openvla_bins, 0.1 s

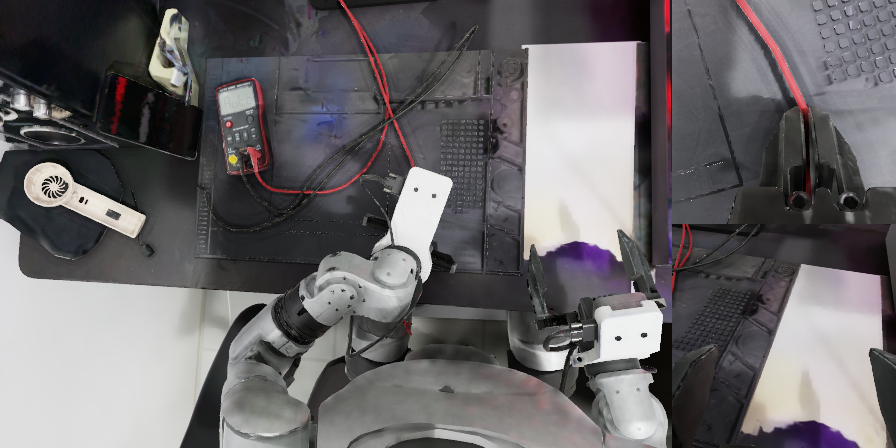R 258 25 553, -10 -92 37, 96 -18 -20, 84. L 113 -9 685, 34 -46 82, 93 30 -21, 3. Camera 708, -20 -9 -98

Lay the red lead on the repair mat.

128 128 128 128 128 128 255 123 124 117 133 124 134 0
